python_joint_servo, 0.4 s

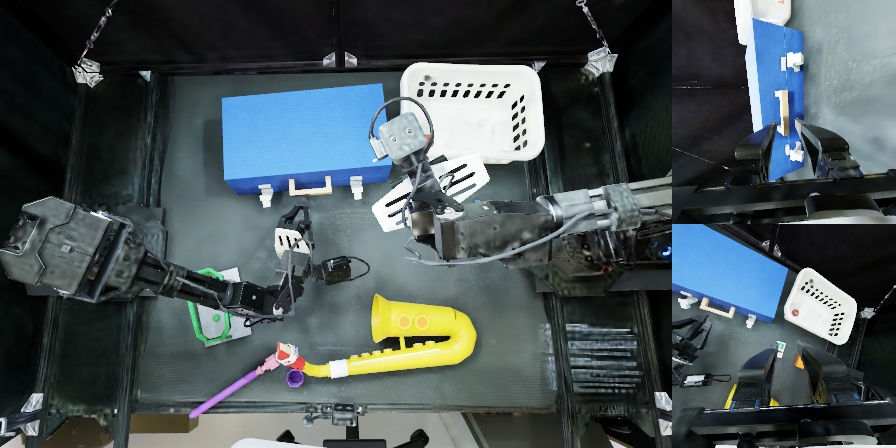R joints 7 -1 3 -36 93 71, 74 -120 260, 60 -1 -80, 37 -88 29, 28. L joints -20 26 25 72 75 -58, 71 69 82, 89 -26 -38, -40 -4 -91, 28. Camera -136 -5 860, 22 2 -98, -1 -100 -2
right.servo_j([0.125, -0.017, 0.055, -0.620, 1.619, 1.234])
right.gripper.move(0.028)
left.servo_j([-0.345, 0.450, 0.439, 1.262, 1.305, -1.010])
left.gripper.move(0.028)

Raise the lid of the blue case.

left.servo_j([-0.342, 0.448, 0.448, 1.266, 1.302, -1.011])
